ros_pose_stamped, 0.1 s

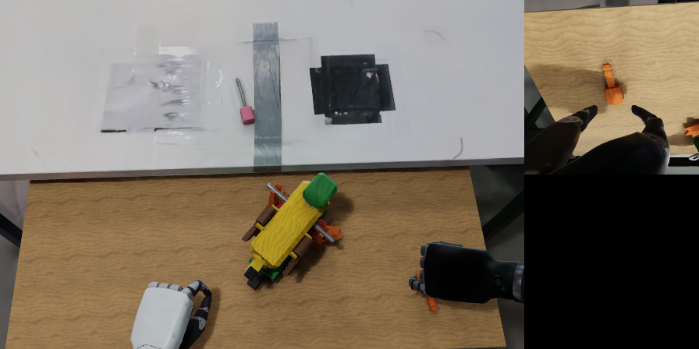R 374 -289 -18, 32 0 -95, -3 100 -1, 44, tips 0 98 171, 1 159 187, -13 98 116, -31 103 119, -51 105 116. L 330 74 -9, 49 -71 -51, 77 7 64, 0, tips 37 101 169, 37 124 179, 37 94 119, 53 96 115, 70 102 112. Camera 126 -17 905, 42 2 -91, 4 -100 0
right_pose: {position: {x: 0.3739, y: -0.2886, z: -0.0177}, orientation: {x: -0.014, y: 0.987, z: -0.003, w: 0.162}}
right_gripper: {position: 0.0440}
right_thumb: {thumb_x: 0.0003, thumb_y: 0.0978, thumb_z: 0.1712}
right_index: {index_x: 0.0011, index_y: 0.1588, index_z: 0.1874}
right_middle: {middle_x: -0.0131, middle_y: 0.0979, middle_z: 0.1164}
right_ring: {ring_x: -0.0308, ring_y: 0.1028, ring_z: 0.1190}
right_little: {little_x: -0.0514, little_y: 0.1045, little_z: 0.1156}
left_pose: {position: {x: 0.3303, y: 0.0737, z: -0.0092}, orientation: {x: 0.680, y: 0.539, z: -0.035, w: 0.496}}
left_gripper: {position: 0.0000}
left_thumb: {thumb_x: 0.0370, thumb_y: 0.1006, thumb_z: 0.1694}
left_index: {index_x: 0.0368, index_y: 0.1235, index_z: 0.1792}
left_middle: {middle_x: 0.0372, middle_y: 0.0940, middle_z: 0.1188}
left_ring: {ring_x: 0.0533, ring_y: 0.0962, ring_z: 0.1149}
left_little: {little_x: 0.0704, little_y: 0.1022, little_z: 0.1115}

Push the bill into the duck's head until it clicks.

right_pose: {position: {x: 0.3778, y: -0.2864, z: -0.0305}, orientation: {x: -0.024, y: 0.987, z: 0.002, w: 0.161}}
right_gripper: {position: 0.0438}
right_thumb: {thumb_x: 0.0003, thumb_y: 0.0983, thumb_z: 0.1710}
right_index: {index_x: 0.0011, index_y: 0.1585, index_z: 0.1874}
left_pose: {position: {x: 0.3303, y: 0.0735, z: -0.0091}, orientation: {x: 0.680, y: 0.539, z: -0.035, w: 0.496}}
left_thumb: {thumb_x: 0.0370, thumb_y: 0.1004, thumb_z: 0.1695}
left_index: {index_x: 0.0368, index_y: 0.1232, index_z: 0.1790}
left_little: {little_x: 0.0704, little_y: 0.1022, little_z: 0.1114}
